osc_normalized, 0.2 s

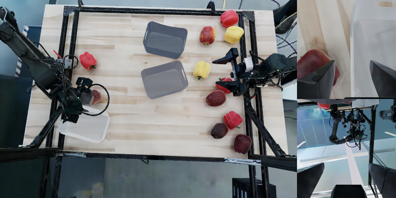R -34 -224 218, -8 99 9, -99 -9 10, 80. L -160 293 105, -17 -30 -94, -97 24 10, 40. Camera -309 25 959, 21 1 -98, 3 -100 0

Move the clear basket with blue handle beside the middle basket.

[0.000, 0.000, 0.000, 0.000, 0.000, 0.000, -1.00, -0.024, -0.040, -0.139, 0.000, 0.000, 0.000, 0.01]
